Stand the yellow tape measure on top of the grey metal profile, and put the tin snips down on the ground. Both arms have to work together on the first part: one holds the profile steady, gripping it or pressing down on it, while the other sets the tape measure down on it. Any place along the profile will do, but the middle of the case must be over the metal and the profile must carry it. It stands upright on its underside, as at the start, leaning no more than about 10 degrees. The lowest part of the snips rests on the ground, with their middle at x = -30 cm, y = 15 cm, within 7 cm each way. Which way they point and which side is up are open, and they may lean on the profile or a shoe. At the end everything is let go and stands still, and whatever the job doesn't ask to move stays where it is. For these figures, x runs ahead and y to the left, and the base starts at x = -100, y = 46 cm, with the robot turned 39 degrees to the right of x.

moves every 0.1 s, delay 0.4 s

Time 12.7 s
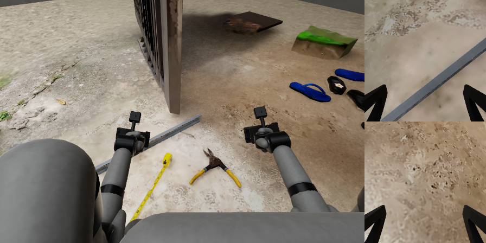C546 R585655386514564576597476502089e575603268 L446661383487569572598521498089e457604267

R498507499e500506500 L499504500e499506500
R498507499e501507500 L500504500e499507500
R498508499e501507500 L500504501e499507500
R499507499e500505500 L500504500e500505500
R499506499e501506499 L500503500e499506500
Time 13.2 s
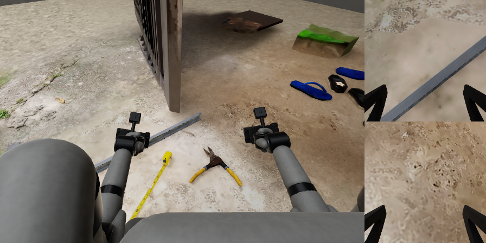C546 R585655386514564576597476502089e575604268 L446662383487569571598521498089e457605267

R498507498e501507499 L500504500e499506500
R499508498e500506499 L500505500e500506500
R499507499e500505500 L500505500e500505500
R498506499e500505500 L500504500e499505500
R498506499e501506499 L499505499e499505500
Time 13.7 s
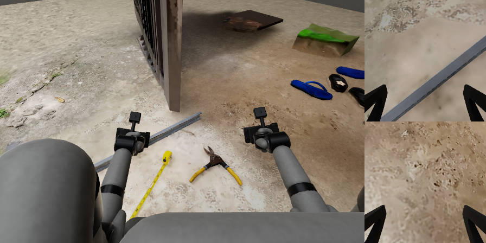C546 R585655386514564576597477502089e575604268 L446661383487568572598521498089e457604267

R498506499e501506499 L500503501e499506500
R499508499e501506499 L500504501e500506500
R499507499e500505500 L500504500e500505500
R499507498e501506499 L500503500e499505500
R499507498e501506499 L500504500e499506500
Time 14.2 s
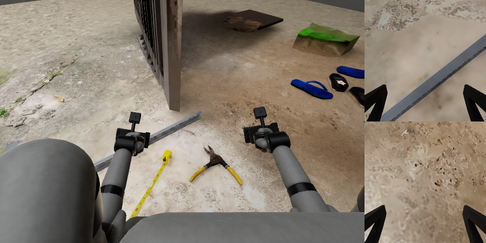C546 R585655386514564576597477502089e575604268 L446661383487569572598521498089e457605267

R499508499e501506499 L500505500e500506500
R499505499e500504500 L500503500e500504500
R499504498e500503499 Le499503500
R499504498e501503499 Le499503500
R499504499e501503500 Le499503500
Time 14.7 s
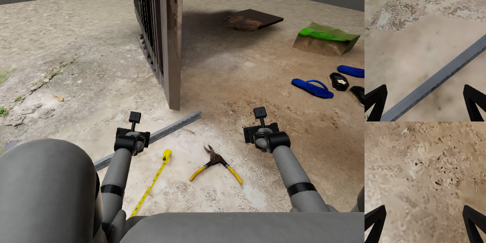C546 R585655386514564576597477502089e575604268 L446661383487568572598521498089e457605267

R499504499e501503500 Le499503500
R499504499
R499504499
R499504498
R499504498
R499504499
R499504499
R499504499
R498504498
R498504498
R499504498
R499504499
R499504499
R499504499
R499504498
R499504498
R499504499
R499504499
R499504499
R499504498
R499504498
R499504499
R499504499
R499504498
R499504498
R499504499
R497505498498499500500 L502502500
R494506496497498500500 L504502499499501500500
R489509492494495499500 L508504497497502499500
R484511490492493499500 L514505496495504498500
R478513487490491500490 L520506495494505498494
R477513486488489500490 L524504495494506497494
R475512486487488499488 L525505494493507497493
R476511486487488499494 L524507493493507497500
R474512486487488500491 L524507493493506497494
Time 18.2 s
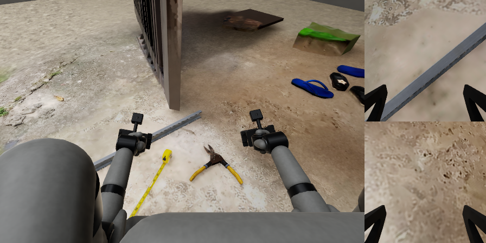C546 R579660382508572569597477512085e577603268 L450663381490573568598519494086e457604268

R476513486487488499494 L525507493492506497500
R476513486487488499490 L525507493492507497494
R478514484487489499493 L525507494492507497500
R479513484487489498490 L525508492492506497494
R480512486488490498494 L523507493493506497500
